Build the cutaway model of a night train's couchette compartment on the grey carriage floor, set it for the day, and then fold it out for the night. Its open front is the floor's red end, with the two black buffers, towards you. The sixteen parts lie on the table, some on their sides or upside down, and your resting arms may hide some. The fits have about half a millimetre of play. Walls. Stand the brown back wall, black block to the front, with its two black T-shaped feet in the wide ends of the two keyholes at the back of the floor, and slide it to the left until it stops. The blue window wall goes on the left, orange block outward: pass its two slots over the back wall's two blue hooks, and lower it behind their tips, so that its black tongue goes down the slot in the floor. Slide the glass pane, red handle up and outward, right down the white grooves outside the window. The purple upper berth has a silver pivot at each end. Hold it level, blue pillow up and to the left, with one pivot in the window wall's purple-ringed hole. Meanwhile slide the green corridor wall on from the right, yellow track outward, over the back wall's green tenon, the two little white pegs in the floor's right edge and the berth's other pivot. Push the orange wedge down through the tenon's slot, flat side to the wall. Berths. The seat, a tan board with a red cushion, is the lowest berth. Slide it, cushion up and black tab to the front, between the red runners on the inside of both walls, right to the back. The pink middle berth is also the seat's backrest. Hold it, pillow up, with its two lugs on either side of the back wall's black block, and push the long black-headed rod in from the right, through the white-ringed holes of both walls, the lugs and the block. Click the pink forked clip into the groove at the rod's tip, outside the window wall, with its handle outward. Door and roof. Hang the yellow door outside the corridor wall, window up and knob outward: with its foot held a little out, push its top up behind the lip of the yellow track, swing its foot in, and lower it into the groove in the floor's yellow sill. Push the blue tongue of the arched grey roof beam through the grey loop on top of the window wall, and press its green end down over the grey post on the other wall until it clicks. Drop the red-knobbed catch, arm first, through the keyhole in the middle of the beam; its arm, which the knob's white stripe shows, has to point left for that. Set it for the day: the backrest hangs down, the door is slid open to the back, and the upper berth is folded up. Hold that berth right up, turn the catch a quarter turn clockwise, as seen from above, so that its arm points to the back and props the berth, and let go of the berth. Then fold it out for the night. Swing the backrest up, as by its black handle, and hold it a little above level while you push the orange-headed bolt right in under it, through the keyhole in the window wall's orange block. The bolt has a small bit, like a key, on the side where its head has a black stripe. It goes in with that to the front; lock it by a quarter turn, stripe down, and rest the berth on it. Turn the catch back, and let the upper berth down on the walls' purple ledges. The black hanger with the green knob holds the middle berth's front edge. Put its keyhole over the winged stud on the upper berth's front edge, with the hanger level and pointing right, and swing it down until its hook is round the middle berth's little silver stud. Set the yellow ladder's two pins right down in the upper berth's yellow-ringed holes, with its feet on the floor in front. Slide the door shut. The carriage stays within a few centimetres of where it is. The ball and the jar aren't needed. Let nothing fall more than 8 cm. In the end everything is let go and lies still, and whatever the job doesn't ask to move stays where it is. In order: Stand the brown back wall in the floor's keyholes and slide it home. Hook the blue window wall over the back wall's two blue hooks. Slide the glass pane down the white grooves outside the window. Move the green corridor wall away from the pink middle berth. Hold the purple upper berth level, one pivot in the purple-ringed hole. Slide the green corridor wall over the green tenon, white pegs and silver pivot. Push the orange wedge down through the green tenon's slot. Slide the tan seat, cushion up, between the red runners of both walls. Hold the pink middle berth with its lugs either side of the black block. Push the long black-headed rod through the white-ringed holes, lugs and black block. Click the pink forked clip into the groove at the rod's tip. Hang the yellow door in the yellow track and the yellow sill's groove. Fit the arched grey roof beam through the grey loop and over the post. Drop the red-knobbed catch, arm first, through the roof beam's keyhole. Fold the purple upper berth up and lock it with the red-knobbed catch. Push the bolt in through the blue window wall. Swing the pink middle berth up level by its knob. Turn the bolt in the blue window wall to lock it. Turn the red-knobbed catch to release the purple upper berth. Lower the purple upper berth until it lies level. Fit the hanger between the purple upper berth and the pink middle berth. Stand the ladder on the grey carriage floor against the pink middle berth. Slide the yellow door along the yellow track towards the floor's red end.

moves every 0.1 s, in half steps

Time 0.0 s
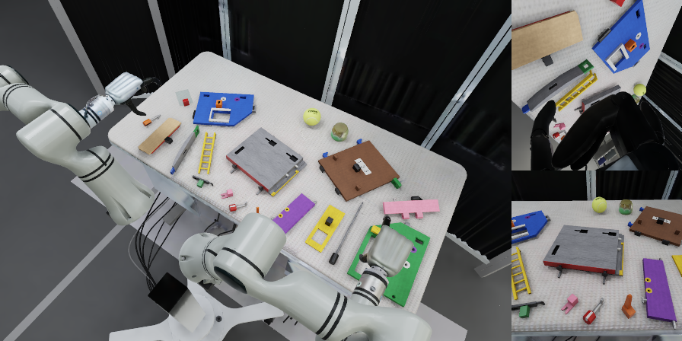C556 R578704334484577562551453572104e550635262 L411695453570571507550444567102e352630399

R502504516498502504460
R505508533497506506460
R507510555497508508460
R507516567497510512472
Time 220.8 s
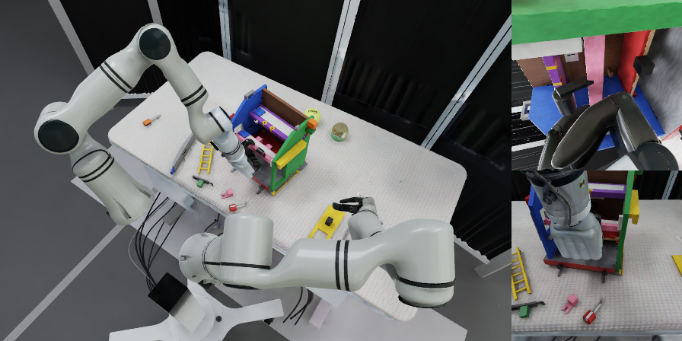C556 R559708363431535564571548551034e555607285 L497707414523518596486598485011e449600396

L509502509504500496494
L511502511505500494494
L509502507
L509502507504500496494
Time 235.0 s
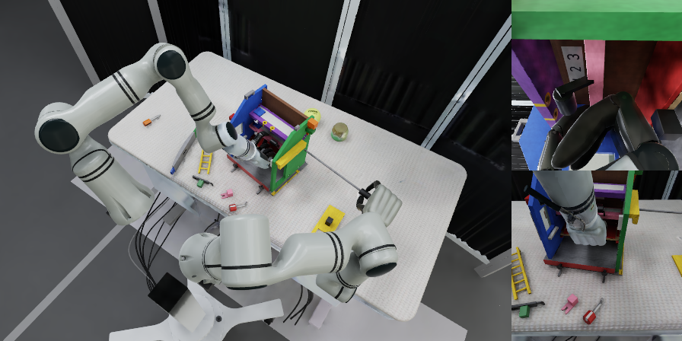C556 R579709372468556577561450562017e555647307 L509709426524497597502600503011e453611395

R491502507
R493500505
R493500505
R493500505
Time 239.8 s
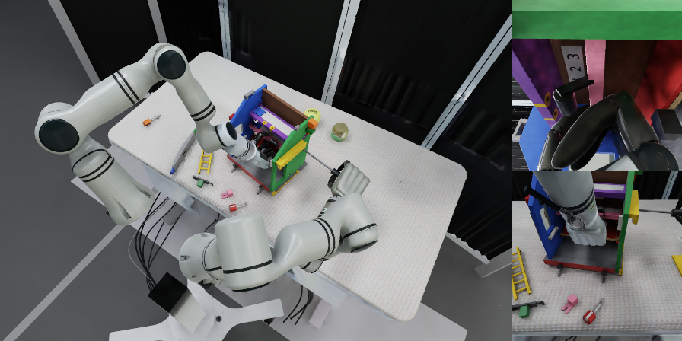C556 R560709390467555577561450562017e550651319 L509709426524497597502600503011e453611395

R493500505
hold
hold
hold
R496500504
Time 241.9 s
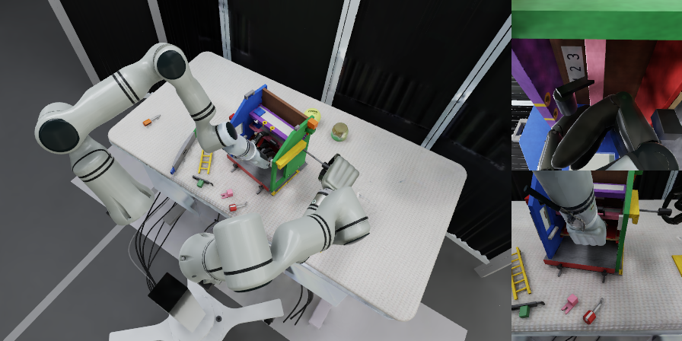C556 R554709396467555577561450562017e547653324 L509709426524497597502600503011e453611395

R491500509
R491500509
R491498509
R491498509
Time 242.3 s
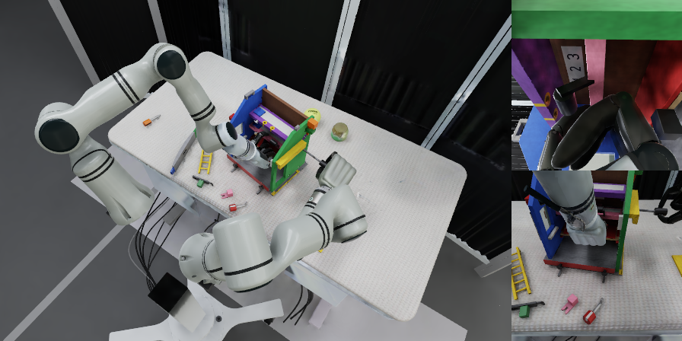C556 R552709398467555577561450562017e546653325 L509709426524497597502600503011e453611395

R489500509
R491500509
R491500509
R491500509
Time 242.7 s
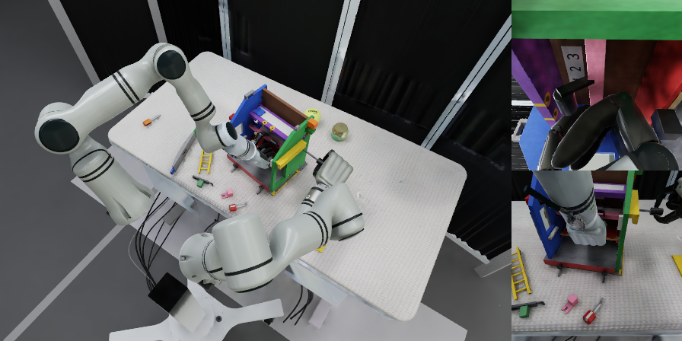C556 R550709399467555577561450562017e545653327 L509709426524497597502600503011e453611395

R491498509
R491498509
R491500509
R491500509
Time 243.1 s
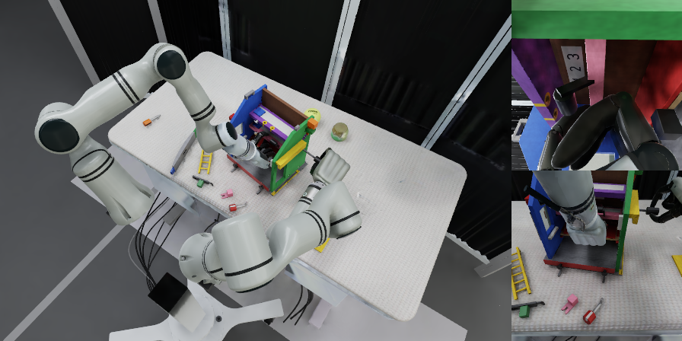C556 R549709401467555577561450562017e544654328 L509709426524497597502600503011e453611395

R491500509
R491500509
R491500509
R491500509
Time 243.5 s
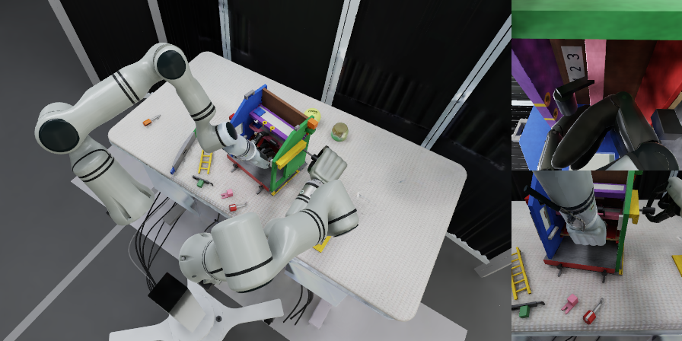C556 R546709403467555577561450562017e543654329 L509709426524497597502600503011e453611395

R491500509
R491500509
R491500509
R491500509
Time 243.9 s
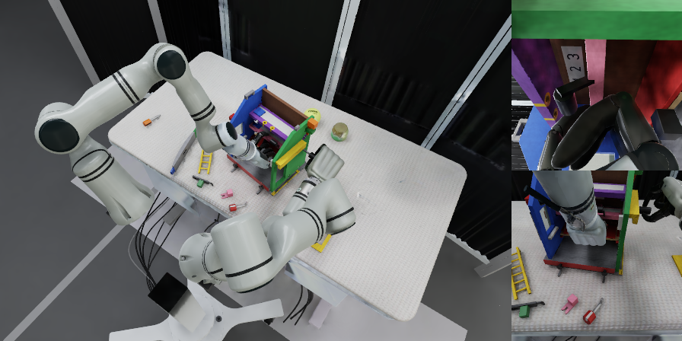C556 R545709405467555577561450562017e542655330 L509709426524497597502600503011e453611395

R491500507
R493500507
R495500506
R495498506
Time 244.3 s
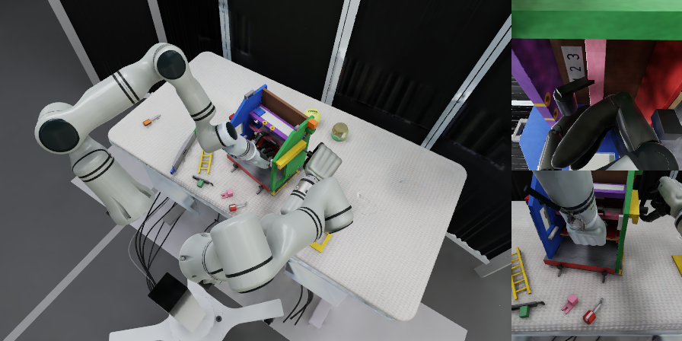C556 R543709406467555577561450562017e541655331 L509709426524497597502600503011e453611395

R493500505
R493500507
R493500507
R491500509
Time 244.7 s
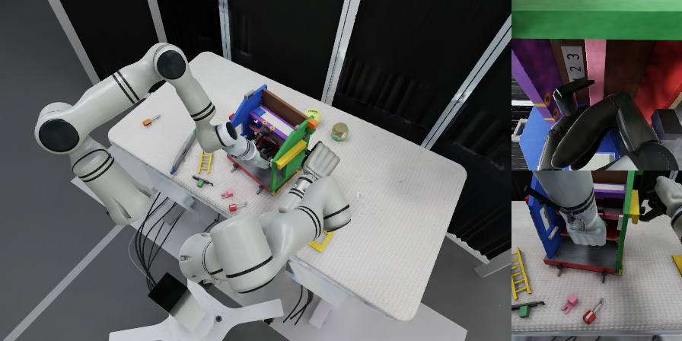C556 R542709408467555577561450562017e540655332 L509709426524497597502600503011e453611395

R491500509
R491500509
R491500509
R491500507
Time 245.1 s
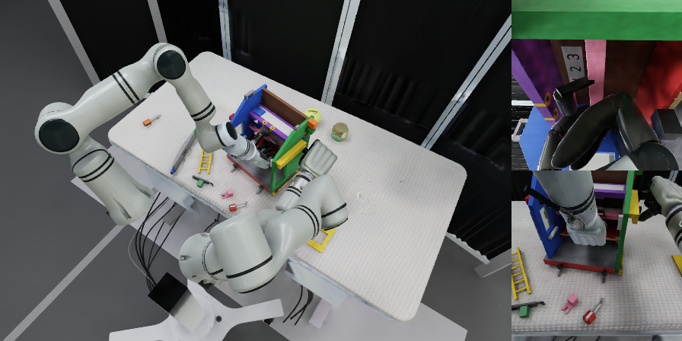C556 R541709409467555577561450562017e539656333 L509709426524497597502600503011e453611395

R491500507
R500500500
R500500500
hold
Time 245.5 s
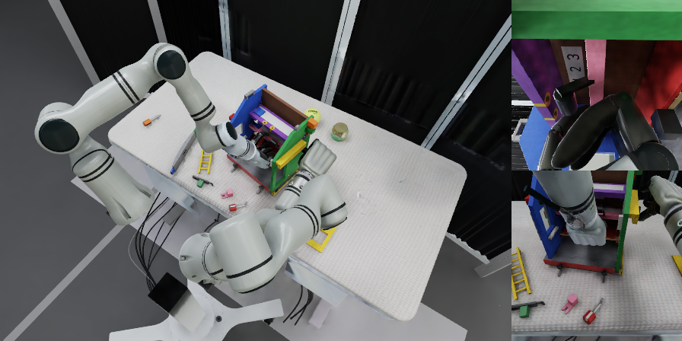C556 R540709410467555577561450562017e538656334 L509709426524497597502600503011e453611395

hold
hold
R496500502
R494500503
R493500505
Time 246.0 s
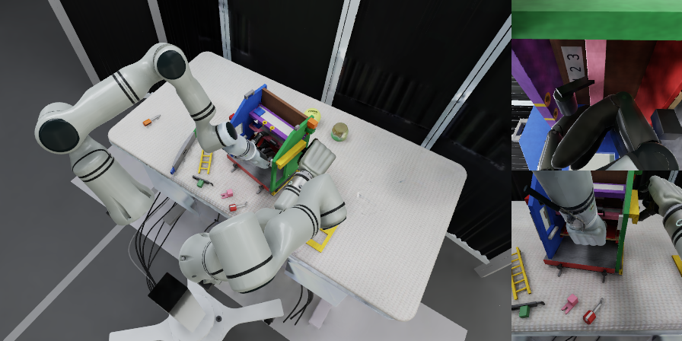C556 R539709410467555577561450562017e538656334 L509709426524497597502600503011e453611395

R493500505
R494500503
R496500502
hold
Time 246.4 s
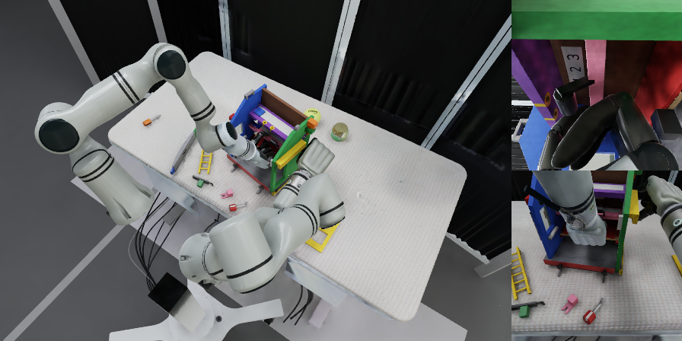C556 R539709411467555577561450562017e537656334 L509709426524497597502600503011e453611395

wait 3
L502500500500500500517
L502500500500500500517
L500500500500500500512
hold
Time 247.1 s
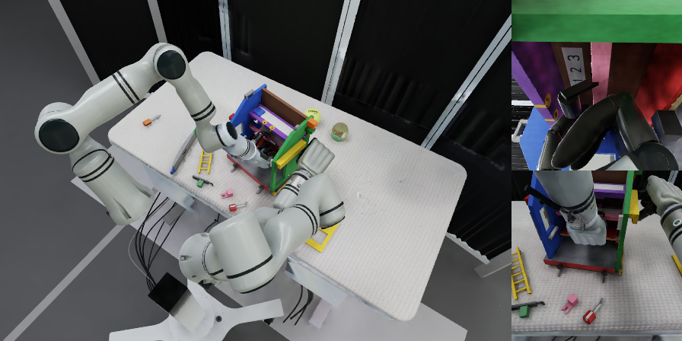C556 R539709411467555577561450562017e537656334 L509709426524497597502600503016e453611395

hold
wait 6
L496500496498498500500
L491500491
L484500482494498499500
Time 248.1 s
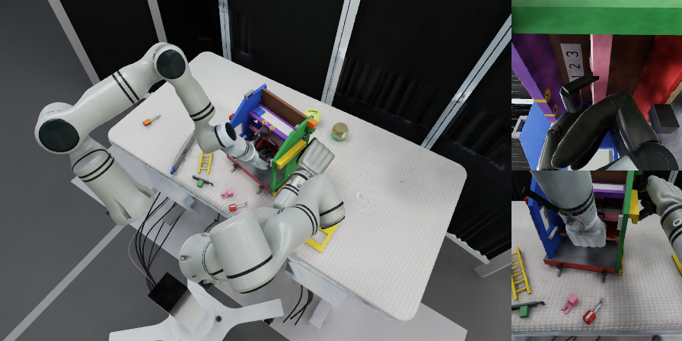C556 R539709411467555577561450562017e537656334 L507710424523499597502600501016e453611396

L478498476492498499500
L473498473490494499500
L471498473490494501500
L472502479486488499500
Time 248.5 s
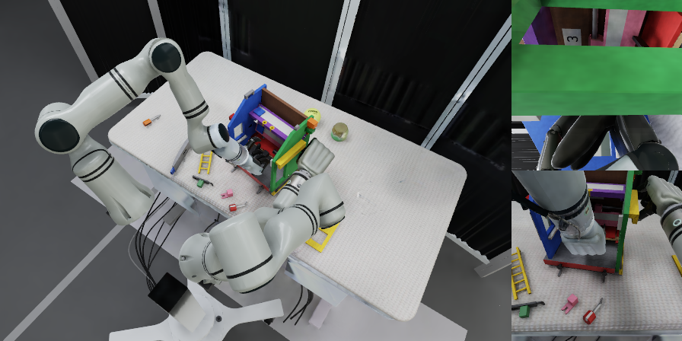C556 R539709411467555577561450562017e537656334 L501710419519506598502600493017e451609397

L471504485482482494500
L473508487479476492518
L473510487477474492518
L477510488475472489510e471510533
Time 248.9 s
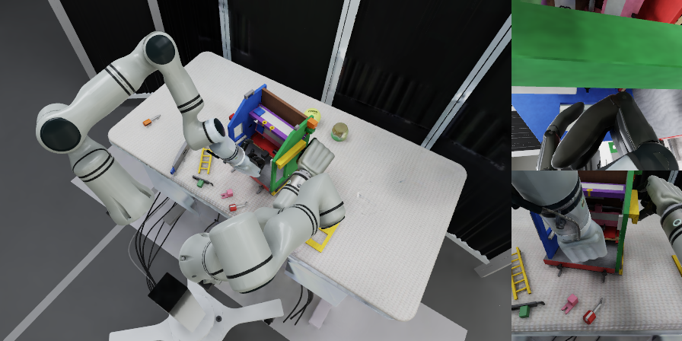C556 R539709411467555577561450562017e537656334 L495712416502521598510597479031e447608401

L479510486475472489500e470514535
L484506482479470488500
L488504479479470486500
L492504477479472486500
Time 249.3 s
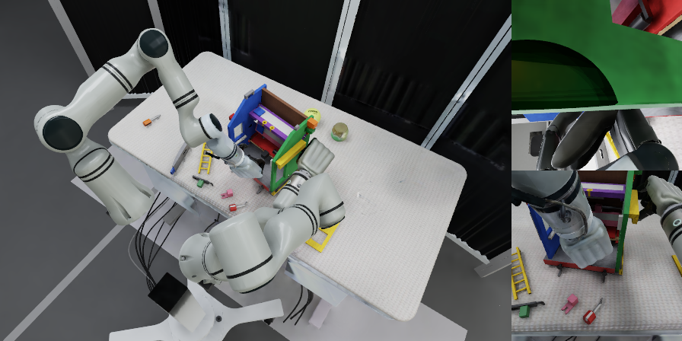C556 R539709411467555577561450562017e537656334 L492714412484538591525591467032e442611407

L490504479481472486500
L490504479481472486500
L490506479479472486500
L490506477479470486500
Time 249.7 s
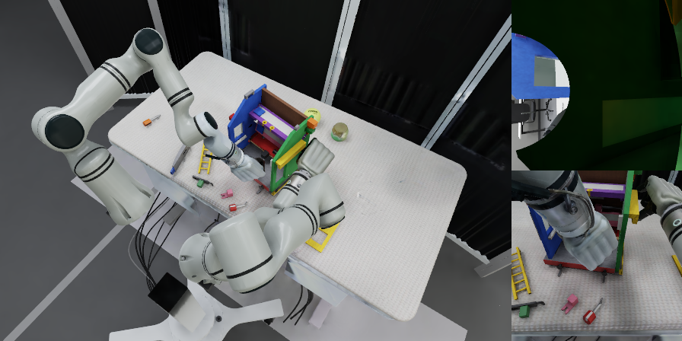C556 R539709411467555577561450562017e537656334 L489715407467555577545581461032e437615411

L490506477481470486500
L490506477481472486500
L488506477479472486500e468540523
L488506477479472486500e466542523
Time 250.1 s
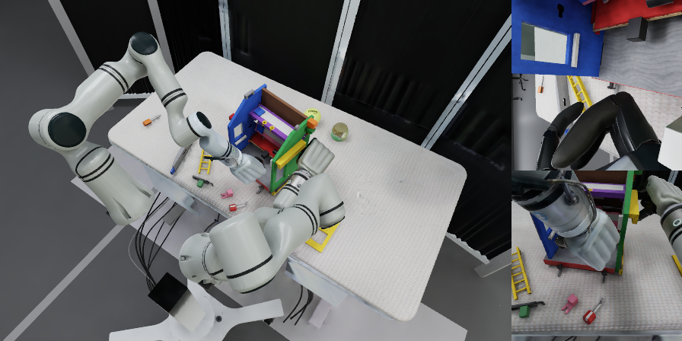C556 R539709411467555577561450562017e537656334 L487716402460567562559571461032e433621415

L488508477479472486500
L490506477479472486500
L490506477479470488500
L490506477481470486500
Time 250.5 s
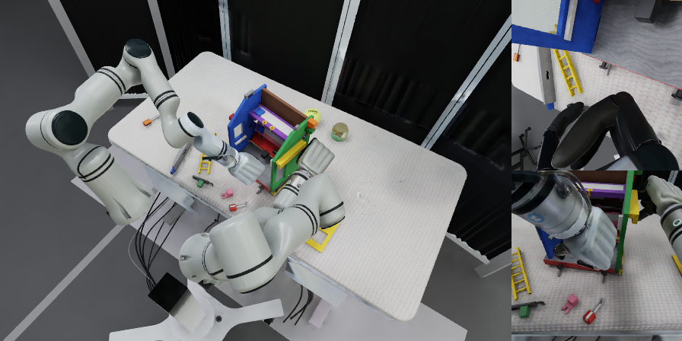C556 R539709411467555577561450562017e537656334 L485717398456580541574559466032e426628418

L488506477481472486500
L488508481479472486500
L491508487477472486500
L493510491475472485500
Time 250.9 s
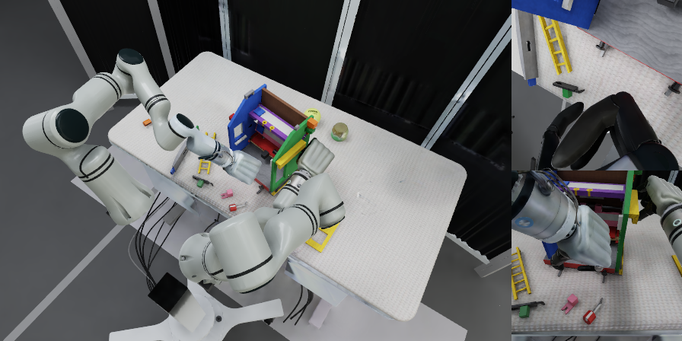C556 R539709411467555577561450562017e537656334 L483719394458589519585546475032e418637419

L495510493475472485500e436554502
L494510495475472485500e432554497
L492510495473472485500
L492510495475474485500
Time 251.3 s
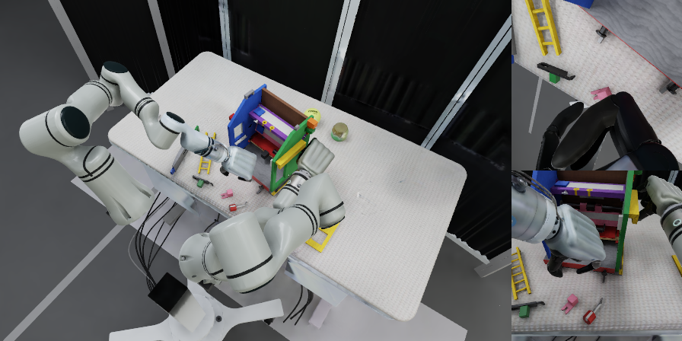C556 R539709411467555577561450562017e537656334 L481721393466594494593533486032e405646419

L494510495475472485500
L494510495474472483500
L494510495476472483500
L494510495475472485500
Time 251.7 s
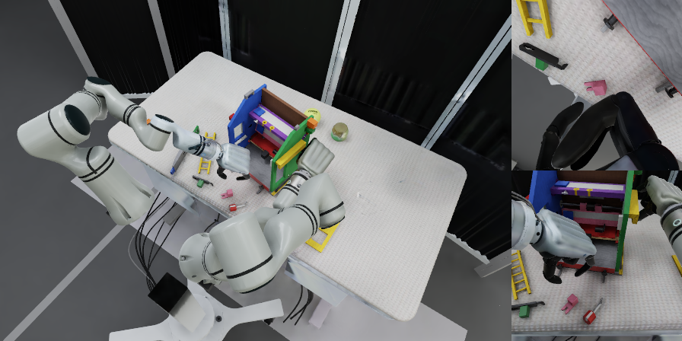C556 R539709411467555577561450562017e537656334 L480723393480594471598521501032e391655414

L497510494473474485500
L494512497475474485500
L492514499475472485500e439546444
L496516496483480488500e455540447
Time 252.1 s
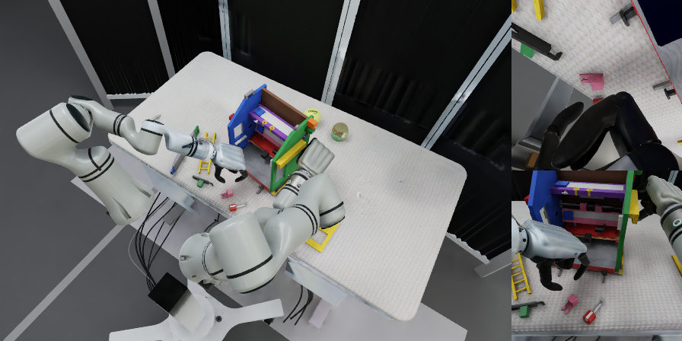C556 R539709411467555577561450562017e537656334 L478725392496589454598513516032e380662405

L498518496489488493500
L499516494492492495500
L496514496494494497500
L499514494
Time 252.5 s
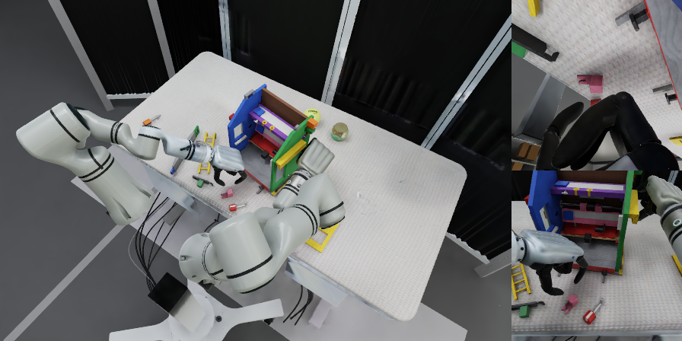C556 R539709411467555577561450562017e537656334 L478728391502586449597510520032e377666400

L501516494
L499516494
L498510496
L500506500
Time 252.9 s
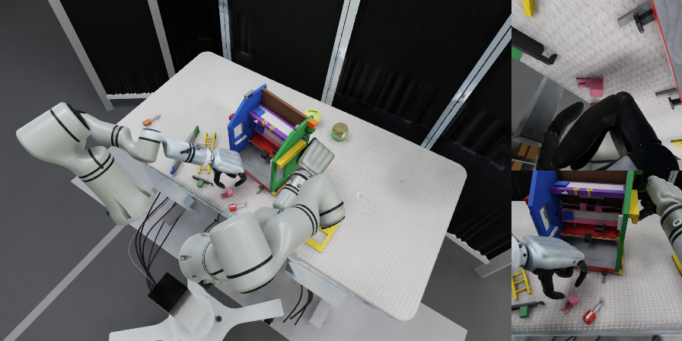C556 R539709411467555577561450562017e537656334 L478730390502586449597510521032e376667399

hold
hold
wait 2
L498514496500498500500
L499524492
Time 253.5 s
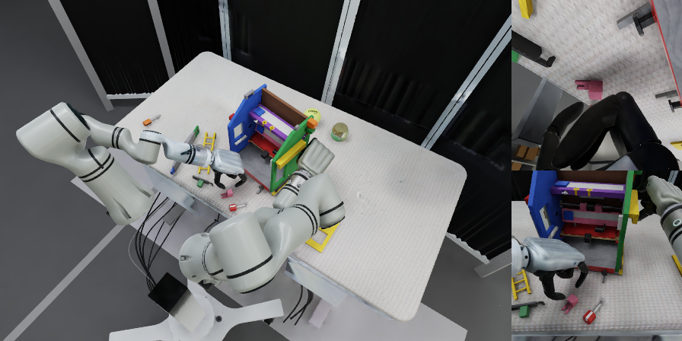C556 R539709411467555577561450562017e537656334 L478733390502586449597510521032e376669397

L497526490
L499514494
L498512496
L500514498
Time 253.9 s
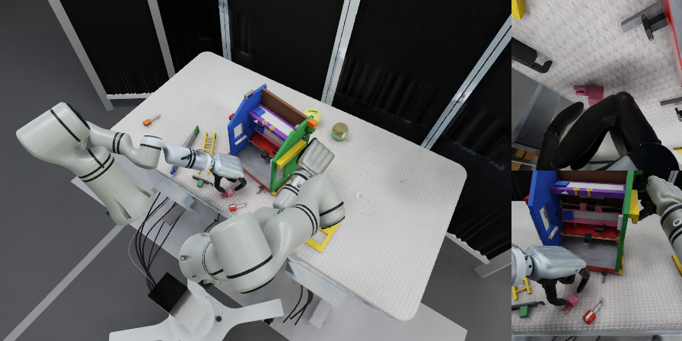C556 R539709411467555577561450562017e537656334 L478736389502586449597510521032e376671395

L498516496
L498516496
L499516494
L498512496
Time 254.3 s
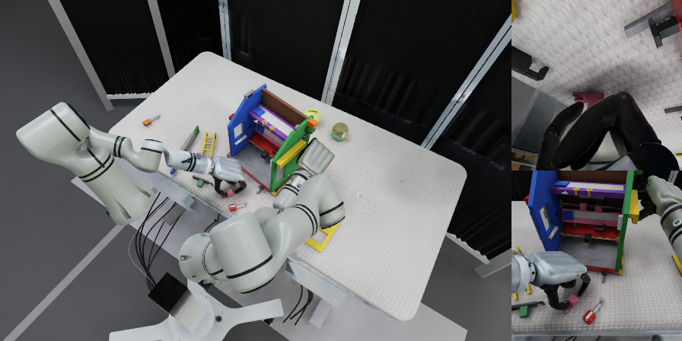C556 R539709411467555577561450562017e537656334 L477739388502586449597510521032e376672393

L500506498
hold
L498502500500500500464
L498500500500500500464
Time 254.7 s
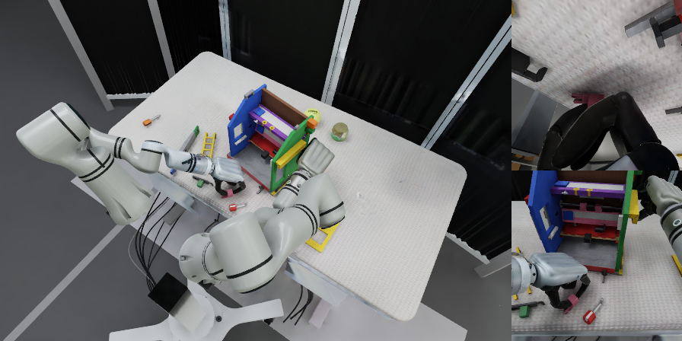C556 R539709411467555577561450562017e537656334 L478739388502586449597510521016e376672392

L498502500500498500489
L500500500500498500489
L500500500500500500489
hold
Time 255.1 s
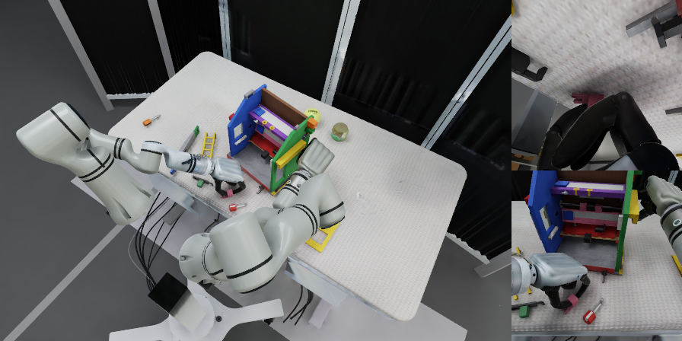C556 R539709411467555577561450562017e537656334 L478739388503586449597510522016e376672392

hold
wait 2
L500490500
L500480500
L493462507498498502490
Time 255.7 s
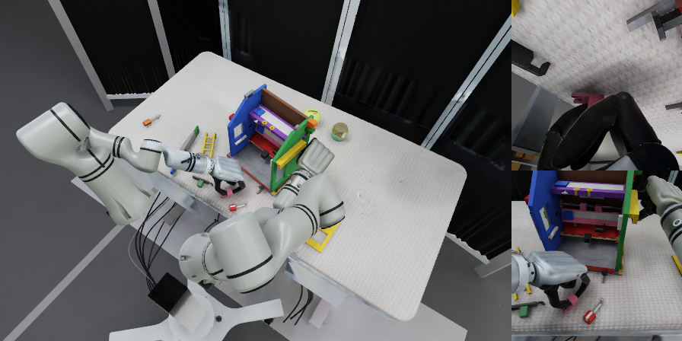C556 R539709411467555577561450562017e537656334 L477736387502586448597511522016e375671394

L484450517496496504490
L467456531493494507490
L452468541489492511490
L449474545489490513490
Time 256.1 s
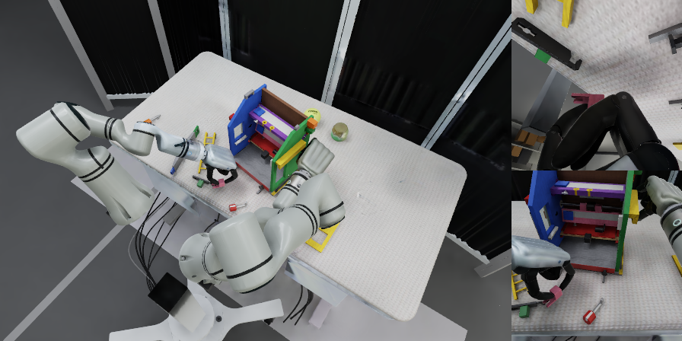C556 R539709411467555577561450562017e537656334 L470729393500582443595518525016e372661402

L453478544491492511490
L454484542491492509490
L451486543491490509490e476440518
L453488544491490509490e478440516
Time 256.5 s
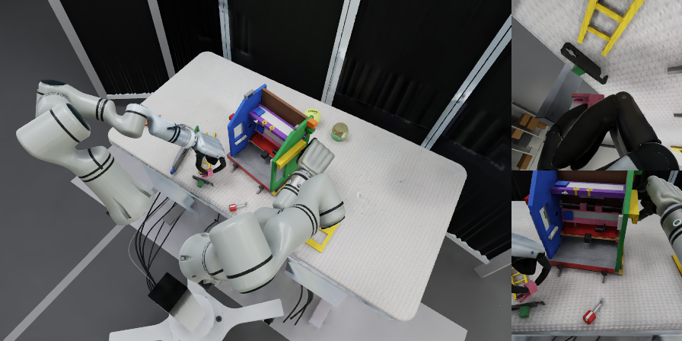C556 R539709411467555577561450562018e537656334 L460726401497577437592527529016e368648408

L453490544493490507490
L453492548497492506490
L451494545495492506490
L449496543495492508490
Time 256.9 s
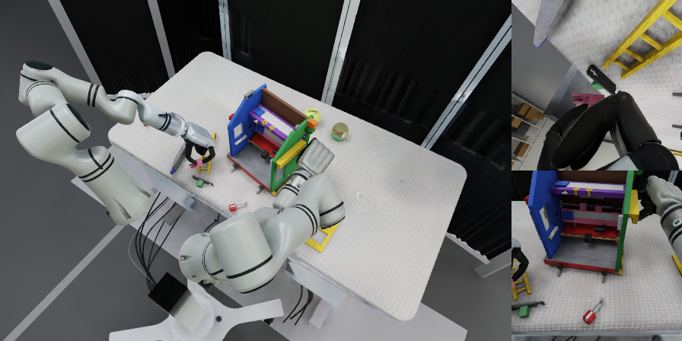C556 R539709411467555577561450562018e537656334 L449725411498575433588533534016e364634410

L451496545497492506490
L453498546500492504490
L453500546500492504490
L453500546500492504490
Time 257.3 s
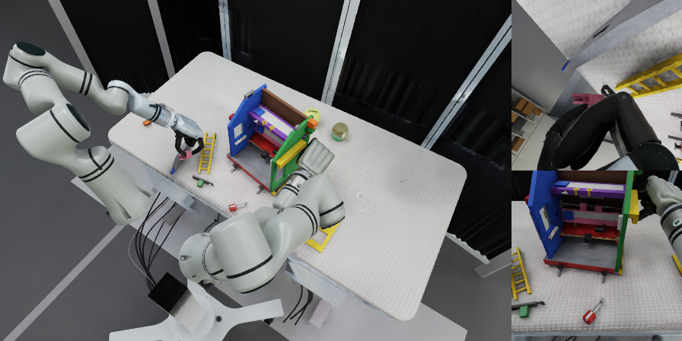C556 R539709411467555577561450562018e537656334 L441725419499574433586535538016e365624411

L453500548502494502490
L453502548504494502490
L455504546504494502490
L455504546
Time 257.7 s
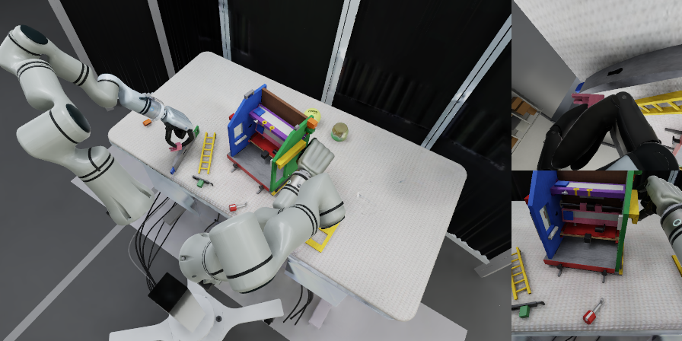C556 R539709411467555577561450562018e537656334 L431726428501575434583536542016e368615413

L455506544504498498490e531472513
L455506546510502497490
L458508540509502495490
L456508540509502495490
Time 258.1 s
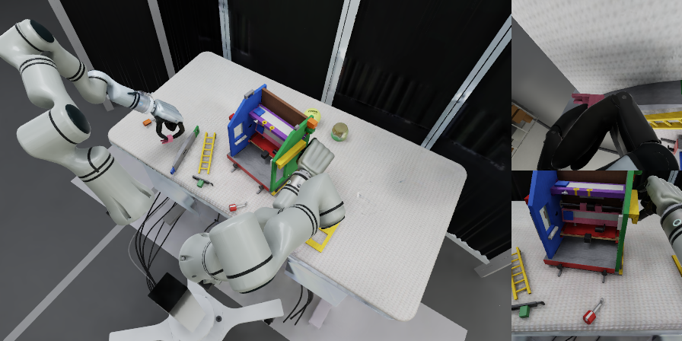C556 R539709411467555577561450562018e537656334 L420727438502580439585531543016e370613414

L454512542511504491490
L451514543511506487490
L454516538512506485490
L472512521507506491490
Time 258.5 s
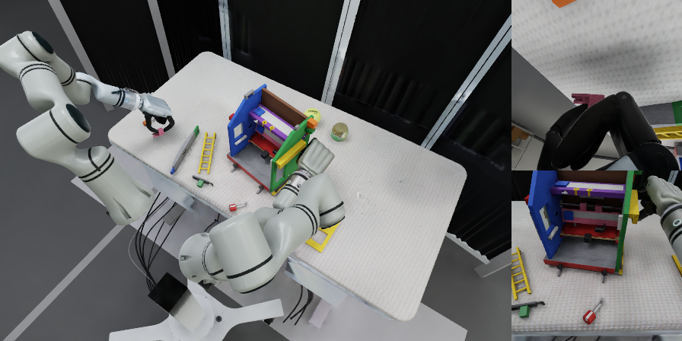C556 R539709411467555577561450562018e537656334 L412729446506584446588521543016e368619413

L480514514505504490490
L484516517507504489490
L480518514507502491490
L489514509505502492490
